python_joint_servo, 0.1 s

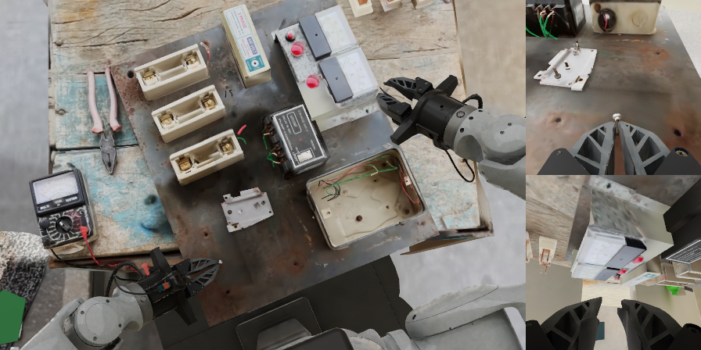R joints -91 24 43 -123 -90 18 -3, 389 -325 189, 74 35 -57, -40 92 4, 20. L joints 48 -17 9 -114 -32 -8 -18, 221 72 33, 11 -82 -57, -99 -13 0, 2. Camera 148 -3 1218, 17 -7 -98, -36 -93 0
right.servo_j([-1.591, 0.414, 0.755, -2.143, -1.571, 0.309, -0.054])
right.gripper.move(0.020)
left.servo_j([0.834, -0.293, 0.149, -1.982, -0.557, -0.143, -0.316])
left.gripper.move(0.002)

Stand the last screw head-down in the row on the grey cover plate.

left.servo_j([0.823, -0.267, 0.142, -2.017, -0.565, -0.127, -0.325])
left.gripper.move(0.000)
